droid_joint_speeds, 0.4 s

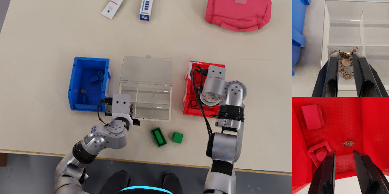R joints -78 -27 1 59 103 84 -86, 352 -162 54, 16 -9 -98, -15 -99 7, 23. L joints -32 27 -22 -26 -91 50 84, 298 96 43, 71 3 -71, 6 -100 2, 16. Camera 112 6 767, 30 4 -95, 13 -99 0

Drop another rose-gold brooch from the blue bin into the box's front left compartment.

[0.13, 0.01, -0.05, -0.08, 0.04, -0.02, -0.10, 0.74, 0.00, 0.01, 0.00, 0.00, -0.01, 0.00, 0.00, 0.98]
